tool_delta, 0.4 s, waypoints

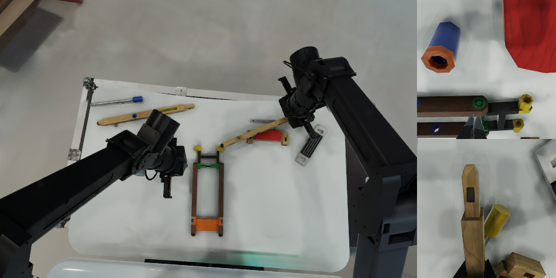R 217 721 221, 0 100 -3, 38 -3 -92, 12. L -61 713 95, 37 93 -1, 3 0 100, 0. Camera 759, 0 98 22, 100 0 0

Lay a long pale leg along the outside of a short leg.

R376512490502502414488 L500500500
